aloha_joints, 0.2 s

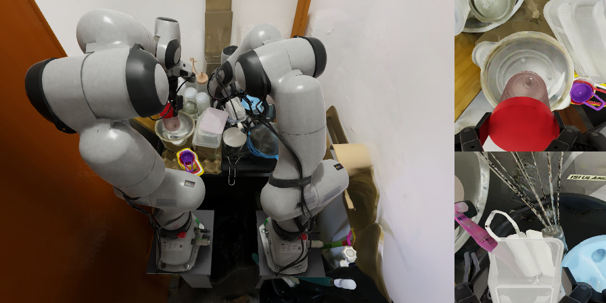R joints 26 27 -8 -115 -3 152 -3, 629 2 131, 22 -1 -98, 41 -91 10, 90. L joints -10 -13 13 -137 15 114 35, 416 269 281, -16 16 -97, -64 -77 -2, 77. Camera -309 -5 959, 60 3 -80, 2 -100 -2
[-0.169, -0.228, 0.224, -2.383, 0.257, 1.986, 0.604, 0.86, 0.461, 0.463, -0.135, -2.007, -0.050, 2.657, -0.050, 1.00]

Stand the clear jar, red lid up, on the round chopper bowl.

[-0.170, -0.225, 0.224, -2.371, 0.255, 1.978, 0.608, 0.42, 0.451, 0.461, -0.128, -2.009, -0.037, 2.663, -0.058, 1.00]
